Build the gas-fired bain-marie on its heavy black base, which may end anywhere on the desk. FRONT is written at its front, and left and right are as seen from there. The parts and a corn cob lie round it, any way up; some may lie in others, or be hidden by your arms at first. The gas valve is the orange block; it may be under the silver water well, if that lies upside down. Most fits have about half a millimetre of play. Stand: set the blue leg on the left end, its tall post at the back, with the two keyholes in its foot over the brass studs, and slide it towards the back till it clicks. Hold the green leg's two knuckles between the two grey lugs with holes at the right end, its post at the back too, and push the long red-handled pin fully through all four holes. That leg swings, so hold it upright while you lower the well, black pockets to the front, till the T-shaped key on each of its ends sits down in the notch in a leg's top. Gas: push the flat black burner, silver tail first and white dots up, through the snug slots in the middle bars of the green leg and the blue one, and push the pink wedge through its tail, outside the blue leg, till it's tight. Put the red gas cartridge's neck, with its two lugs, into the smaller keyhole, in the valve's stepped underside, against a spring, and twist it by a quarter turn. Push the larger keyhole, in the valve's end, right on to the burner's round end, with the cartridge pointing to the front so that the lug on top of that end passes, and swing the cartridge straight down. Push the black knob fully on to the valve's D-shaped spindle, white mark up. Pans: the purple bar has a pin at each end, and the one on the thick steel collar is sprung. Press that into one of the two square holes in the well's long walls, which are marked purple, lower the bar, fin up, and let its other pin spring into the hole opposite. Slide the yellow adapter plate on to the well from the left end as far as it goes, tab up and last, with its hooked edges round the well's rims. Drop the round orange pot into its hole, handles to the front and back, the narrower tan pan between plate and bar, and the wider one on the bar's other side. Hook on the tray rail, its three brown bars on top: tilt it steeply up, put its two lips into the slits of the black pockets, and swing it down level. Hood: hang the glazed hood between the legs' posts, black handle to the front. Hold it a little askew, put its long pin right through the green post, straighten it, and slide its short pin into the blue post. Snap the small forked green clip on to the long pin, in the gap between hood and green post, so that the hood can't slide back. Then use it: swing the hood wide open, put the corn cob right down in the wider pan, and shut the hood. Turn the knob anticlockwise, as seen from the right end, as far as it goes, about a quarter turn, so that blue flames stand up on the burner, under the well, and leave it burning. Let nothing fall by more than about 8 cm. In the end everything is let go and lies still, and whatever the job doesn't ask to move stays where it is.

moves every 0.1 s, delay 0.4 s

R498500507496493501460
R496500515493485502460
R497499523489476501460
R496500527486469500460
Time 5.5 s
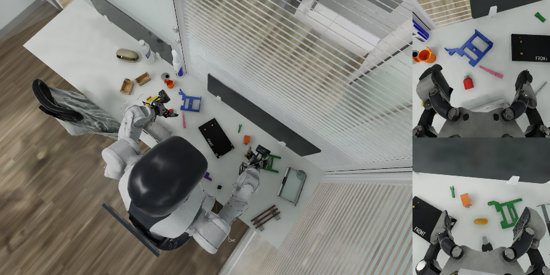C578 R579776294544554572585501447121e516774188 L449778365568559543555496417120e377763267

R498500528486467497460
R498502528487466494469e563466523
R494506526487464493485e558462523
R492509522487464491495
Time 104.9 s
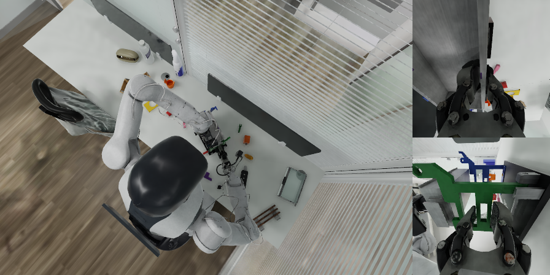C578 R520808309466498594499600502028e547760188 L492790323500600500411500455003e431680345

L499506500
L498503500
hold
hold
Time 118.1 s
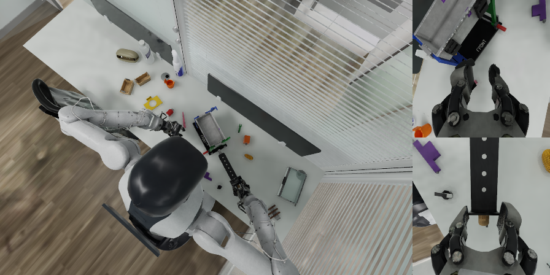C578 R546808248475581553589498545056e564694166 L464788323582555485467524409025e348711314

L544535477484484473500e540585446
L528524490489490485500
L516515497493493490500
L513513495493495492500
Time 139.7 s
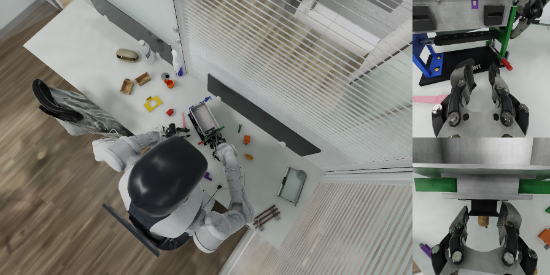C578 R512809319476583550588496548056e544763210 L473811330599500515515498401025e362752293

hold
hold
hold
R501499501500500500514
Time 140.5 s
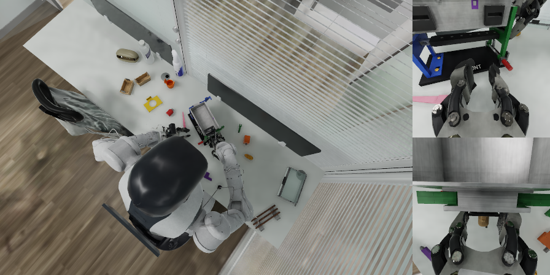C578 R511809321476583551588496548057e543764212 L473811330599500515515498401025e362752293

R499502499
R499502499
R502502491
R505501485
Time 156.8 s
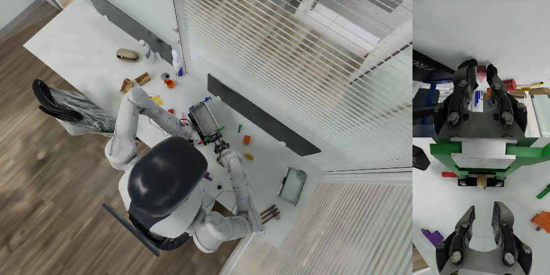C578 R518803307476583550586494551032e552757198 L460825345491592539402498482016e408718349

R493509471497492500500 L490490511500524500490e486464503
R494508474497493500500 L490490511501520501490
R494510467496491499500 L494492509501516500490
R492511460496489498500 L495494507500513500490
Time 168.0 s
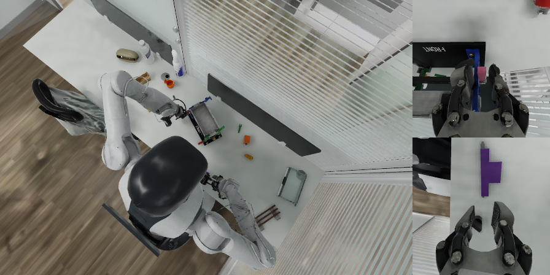C578 R509817252466592518546500589032e558737169 L464809364534592519452500588025e406679348

L497500499500500500481
L498500499500500500481
L498500499500500500490
L497501502
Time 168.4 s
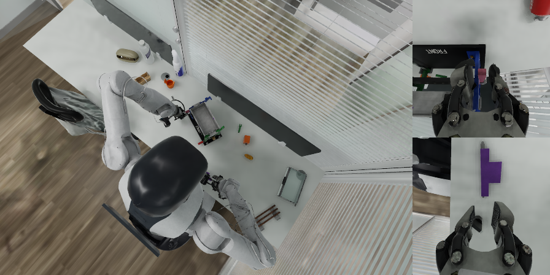C578 R509817252466592518546500589032e558737169 L462809363534592519452500588025e405678348

L497501502
L497501502
L497501503
L497501502
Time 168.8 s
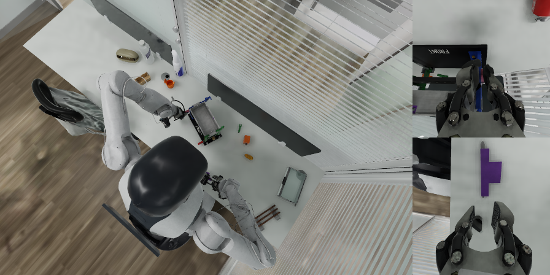C578 R509817252466592518546500589032e558737169 L462809362535592518453501588004e405678348

L497501502
L497501503
L497501503
L497501502
L497501502
L497501502
L497501502
L497501503
L498500502
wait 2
L501500499
L503499500
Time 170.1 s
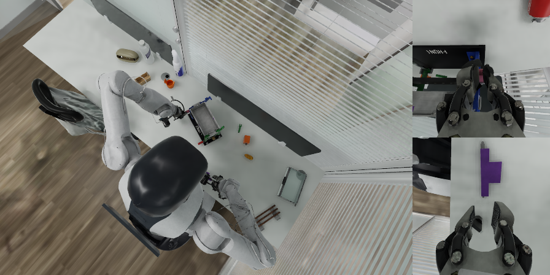C578 R509817252466592518546500589032e558737169 L461809363535592519452500588003e405678348

L504499501
L506499502501500499500
L507498503
L508497503
L508497504
L509497504
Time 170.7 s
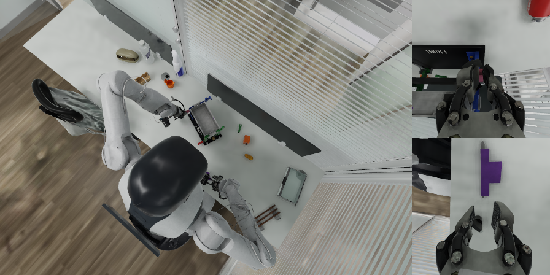C578 R509817252466592518546500589032e558737169 L461809363534592519452499588003e405678348

L500500500500500500500
hold
hold
hold
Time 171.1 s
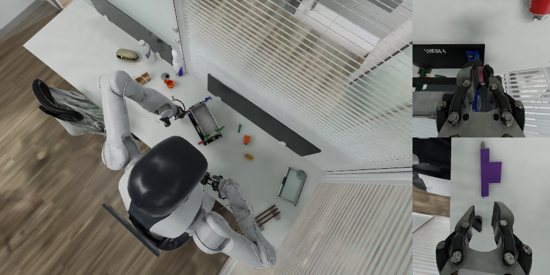C578 R509817252466592518546500589032e558737169 L462809363533592519452499588003e405678348

hold
R497508501
R495515503500499499500
R494511502
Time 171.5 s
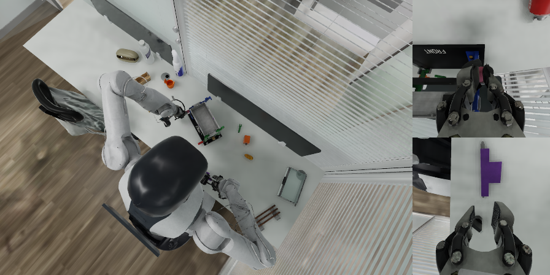C578 R509817252466592518546500589032e558738170 L462809363534592519452499588003e406678348

R494509502
R496511502
R494511502
R495508502
R495506502501499501500
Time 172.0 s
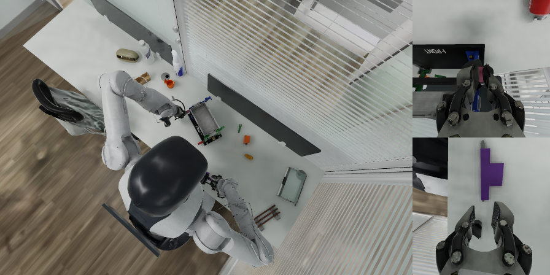C578 R508822252467593517545499589032e557741171 L462809363534592519452499588003e406678348

R496506502
R496506502
R496506502
R496506502
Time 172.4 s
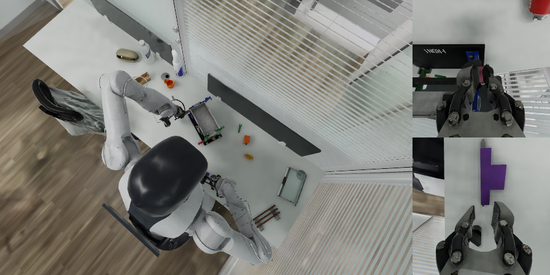C578 R506825253467593517545499589032e556743172 L462809363534592519452499588003e405678348

R496503501500500500468
R497501500500500500468
R499500500500500500481
R500500500500500500485
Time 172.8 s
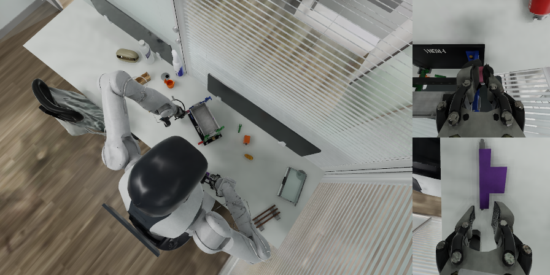C578 R506828254467593517545499589032e555745172 L462809363534592519452499588003e405678348

R500500500500500500485
R500500500500500500485
hold
hold
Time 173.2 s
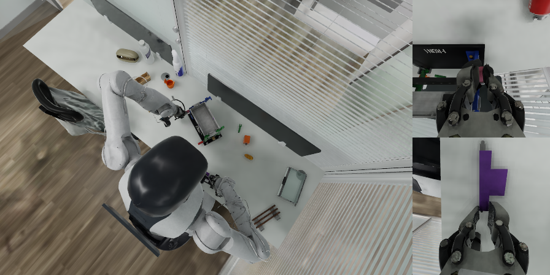C578 R505828254467593517545499589016e555745173 L462809364534592519452499588003e405678348

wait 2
R500491500
R500482500
R501473502
R501468502
R502479503
R502493502
R502499501
hold
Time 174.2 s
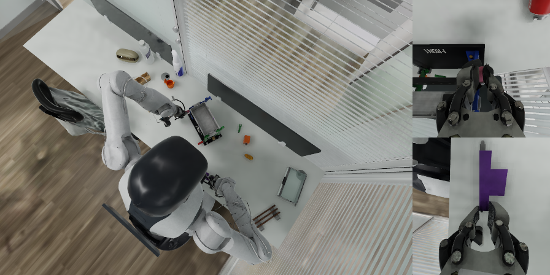C578 R504819253466593516545500590016e556743172 L462809364534592519452499588003e405678348

hold
R504492511504500499490
R506485522509499499490
R509476536514497499490
R511471544517496499490
R511473542516497499490 L491496495500500500525
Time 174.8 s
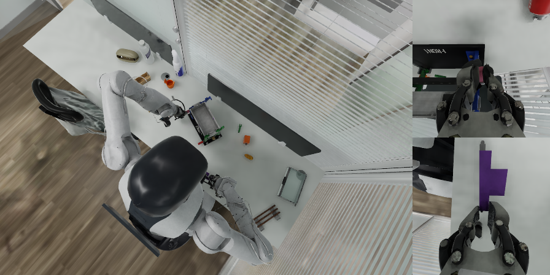C578 R505816255467593518544498590016e557741172 L462809364534592519452499588003e405678348

R508477535514498500490 L482492490500500500525
R505483524510498500490 L479490486499496502515
R504489516506499500490 L483488485500492502500
R505485523508498500490 L492499481501485502500
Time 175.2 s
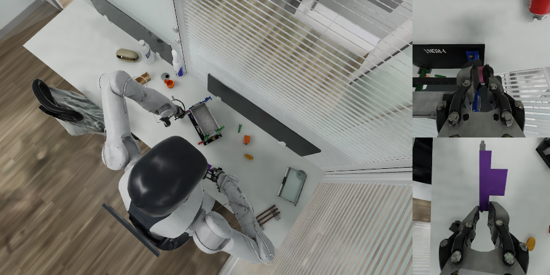C578 R509806270468588536540479589016e558741174 L462808364535592520452499588012e404677347

R507479532512497499490 L498512477502478502500
R508478532513498499490 L506524463498473498500
R507481528511498500490e505498508 L510530452494470493500
R506485522509498500490e505497507 L513530444489467488500
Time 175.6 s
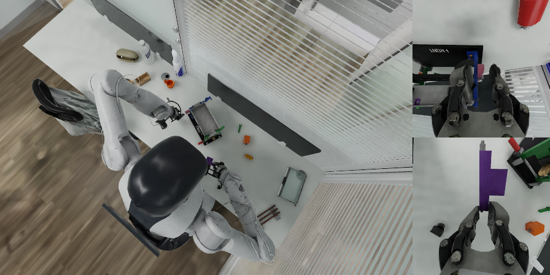C578 R511800279467583545538468587016e559741175 L455804360530592527441495580027e399678347

R505488518507499499490 L515529441487465486500
R505483525510498500490 L514517448486463487500
R507476536514497500490 L513507454486462489500
R511474538515498499490 L512493467488465491500
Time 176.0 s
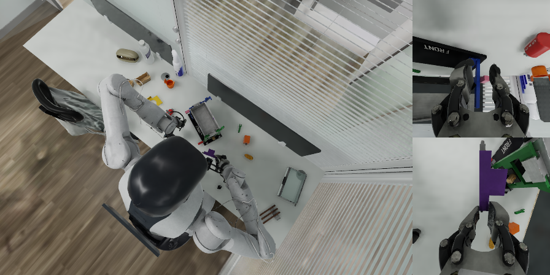C578 R515792290466575557535454581016e560741178 L460813346525590535412506546027e398696350

R509476535514498499490 L511485475489469493500
R506482526510498500490 L508482486491477495500
R504487519507499500490 L506483490493484496500e493504498
R503492510504499500490 L504478495492484495500e487498498
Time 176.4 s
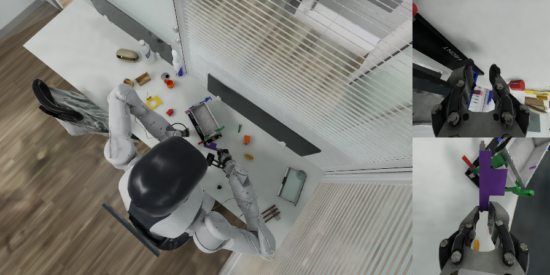C578 R517784302465565568532440574016e561743182 L465816330521592533404525490027e398713349

R500496504e504496503 L505473495490482494500
R500498501 L512458500483477491500
L517447501476473488500
L526447506473472486500
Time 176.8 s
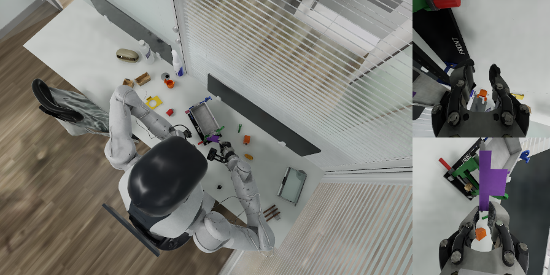C578 R519779309464558573530433568016e561744185 L467808326517594528413528459027e395714348

L530455505471473486500
L532464506471472488500
L533471505471472489500
L535476502471472490500e497509498
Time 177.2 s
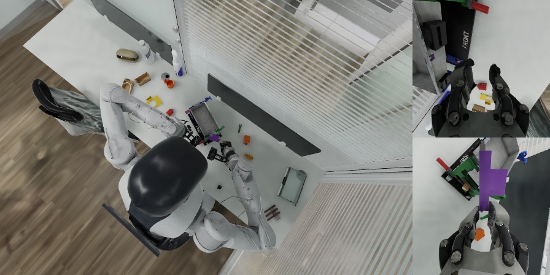C578 R520779310465558573530433568016e562743186 L472790324524597503438517423027e386708347

L535480501470471492500e499513498
L536484496467476492500
L537486494465480491500
L531490495470486492500
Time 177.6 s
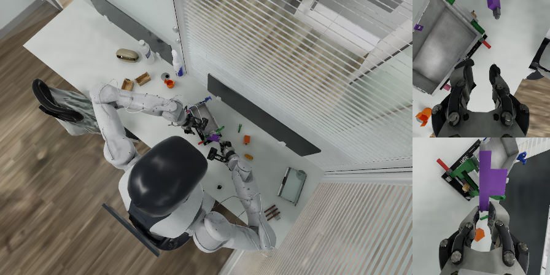C578 R519779310464557574530432567016e562743186 L486776325543587475475485404027e381706345

L525493496475491493500
L518496496481494495500
L512499498487495497500
L507500498494497498500
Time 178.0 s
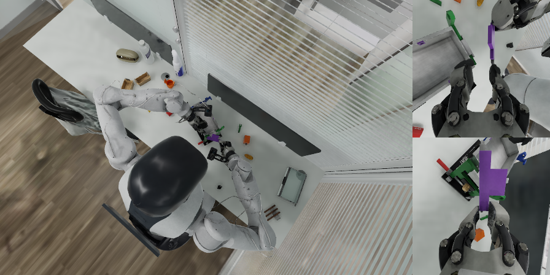C578 R519779310464557574530432567016e562743186 L500769322562563454497443418027e383711345

L503501499
hold
hold
hold
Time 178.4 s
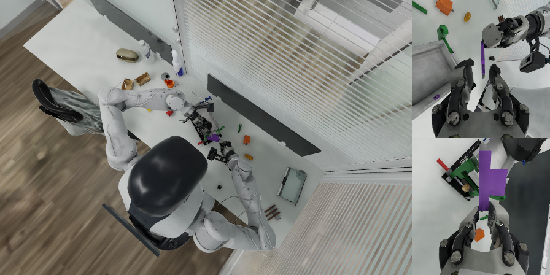C578 R519779310464557574530432567016e562743186 L505768321568550447499429430027e385715346

hold
hold
hold
hold
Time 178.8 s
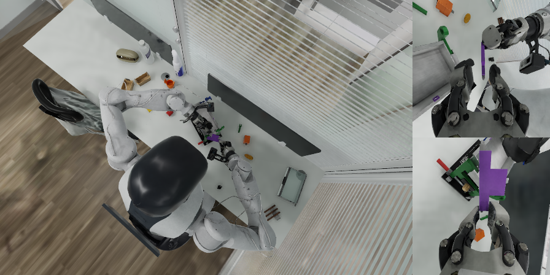C578 R519779310464557574530432567016e562743186 L505768321569550447499428430027e385715346

L506504495
L512508490
L513510489
L511509491500499501500
L508508494
L506507494
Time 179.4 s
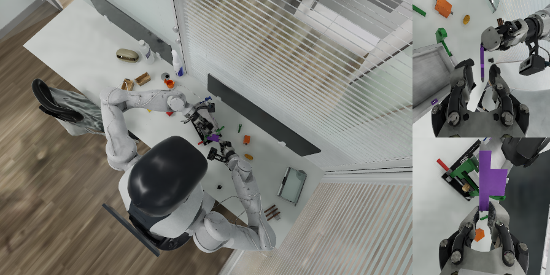C578 R519779310464557574530432567016e562743186 L508769319569549447498428430027e387716346

L505506496
L504505497
L504505498
L504505498
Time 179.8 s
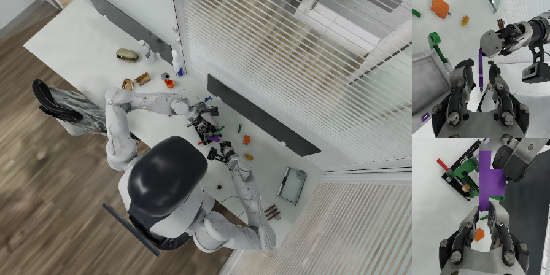C578 R519779310464557574530432567016e562743186 L512771315569550448499428430027e391719346

L503505498
L503505498
L502504499
L501502500500499500473
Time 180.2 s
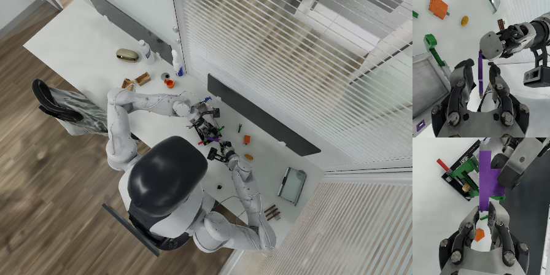C578 R519779310464557574530432567016e562743186 L514773314569550448499428430027e393720347

L500502501500499500473
L499502501500500501485
L499501500500500500492
L499500500500500500492
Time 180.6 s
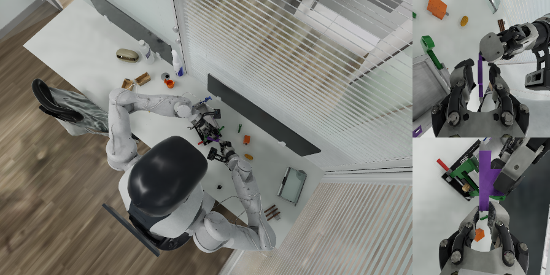C578 R519779310464557574530432567016e562743186 L515774313570549448499428430015e394720347

L499500500500500500492
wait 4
R500500500500500500517
R500501500500500500517
R500501500500500500514
hold
hold
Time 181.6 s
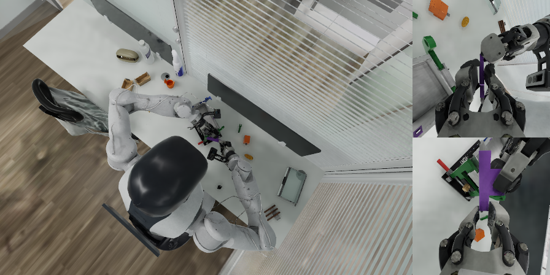C578 R519779310464557574530433567017e562743186 L515774313570550448499428430008e394721347

hold
hold
hold
hold
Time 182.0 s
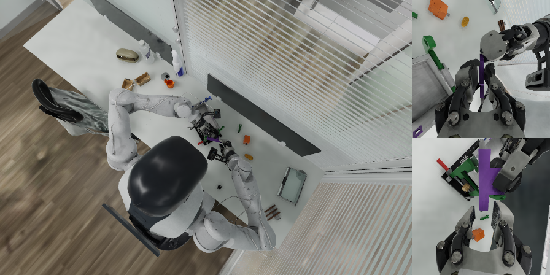C578 R520779310464557574530432567031e562741184 L515774313570550448499428430008e392720346

R505492490 L497501509507495498492
R510483480 L494501516514490496492
R514485479500503502500 L490500520518486494492
R516491482500506504500 L489500521521485492492
R519508491500511508526 L490501515517488494492
R523520499500515512526 L492501508511492497492
R527532502499520516516 L493500511511491496492
R532537504499523518500 L493500515514490495492
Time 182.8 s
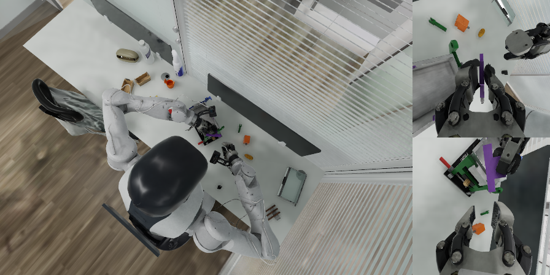C578 R525774303465556575535433566031e563737178 L512774324582553478509450414008e385718345

R524532503499518515500 L492502513513490496492
R516523502499513511500 L493502511512491496492e493509494
R514518503500512511500 L493502511512491496492e495510494
R516519504500512511500 L493501512511491495492
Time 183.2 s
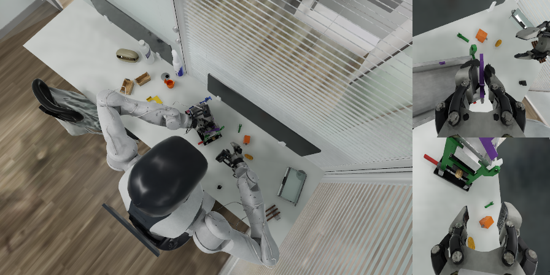C578 R537783304477548584565443551057e561737173 L509774330587549500519466408008e380718342

R521524504500515512500 L492501515515489494492
R524527505500518514500 L491502518518487494492
R518523503500514512500 L493503511514490496492
R512516503500510509500 L495504508509493497492
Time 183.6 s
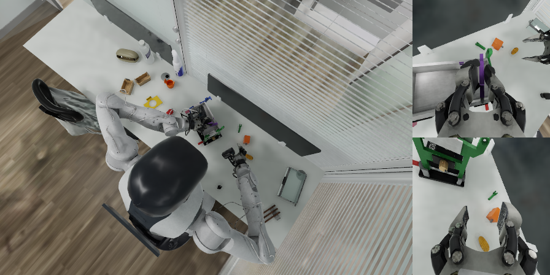C578 R545792306485546588581455537057e558741174 L506774337589541521531482406008e378721341

R517520504500513511500 L498502504504496498492
R523526505500518514500 L500502501
R527531505500520516500 L501500500
R527532506501521517500e479526513 Le497505496
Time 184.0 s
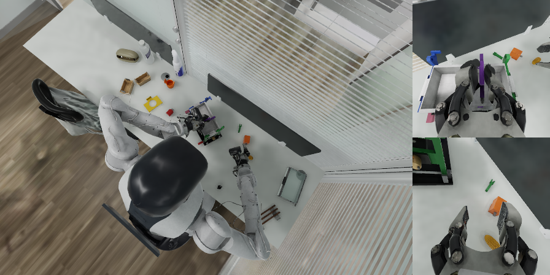C578 R553800307497544590593469518057e554748175 L503773343586528542544499410008e379725340

R522525505500516513500e482522511 Le496506496
R514518503500511510500
R508509501500506505500
R502505500
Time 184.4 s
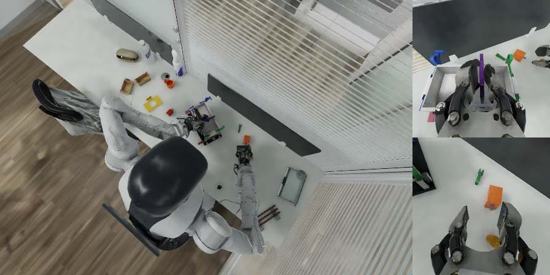C578 R565812310512544589599491491057e550754179 L503774343586527544545500411008e379726339

hold
hold
hold
hold
